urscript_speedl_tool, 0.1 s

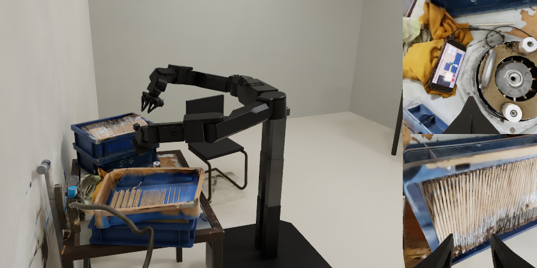R -302 625 2091, -46 89 -5, -71 -40 -58, 39. L -283 719 1705, -31 81 49, 85 0 53, 0. Base. Camera 942, 0 34 94, 100 0 0

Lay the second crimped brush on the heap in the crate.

halt
